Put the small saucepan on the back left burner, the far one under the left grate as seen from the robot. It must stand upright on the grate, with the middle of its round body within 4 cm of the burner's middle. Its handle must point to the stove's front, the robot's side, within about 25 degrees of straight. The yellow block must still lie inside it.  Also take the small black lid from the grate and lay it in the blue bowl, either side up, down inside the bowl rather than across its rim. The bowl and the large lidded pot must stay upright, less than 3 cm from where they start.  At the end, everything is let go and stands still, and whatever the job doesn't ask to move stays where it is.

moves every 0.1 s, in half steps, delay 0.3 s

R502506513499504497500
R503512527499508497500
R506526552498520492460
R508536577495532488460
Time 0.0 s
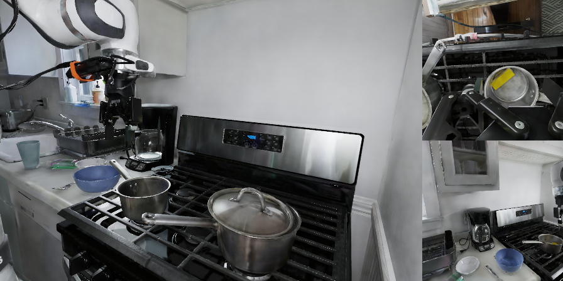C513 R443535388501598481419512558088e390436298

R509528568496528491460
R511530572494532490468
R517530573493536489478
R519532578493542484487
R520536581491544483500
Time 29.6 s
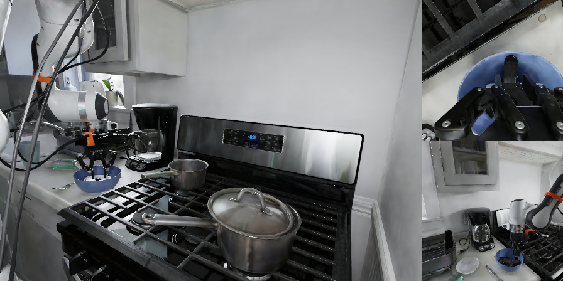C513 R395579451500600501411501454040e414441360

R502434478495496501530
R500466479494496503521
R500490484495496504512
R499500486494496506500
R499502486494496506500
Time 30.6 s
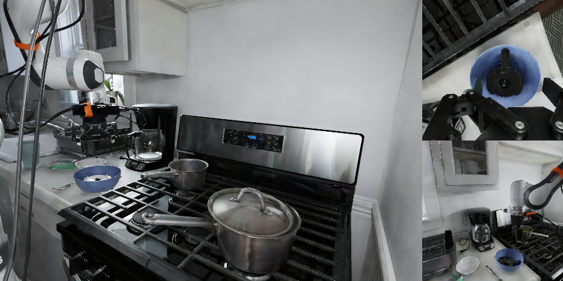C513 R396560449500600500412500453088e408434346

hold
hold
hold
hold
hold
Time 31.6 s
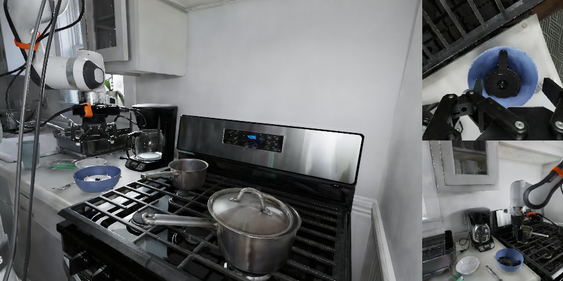C513 R396560449499600499412499453088e408434346

hold
hold
hold
hold
hold
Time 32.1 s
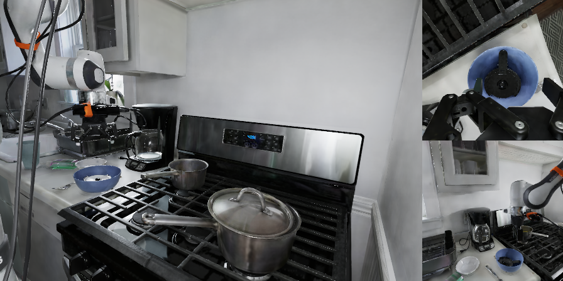C513 R396560449499600499412499453088e408434346

done
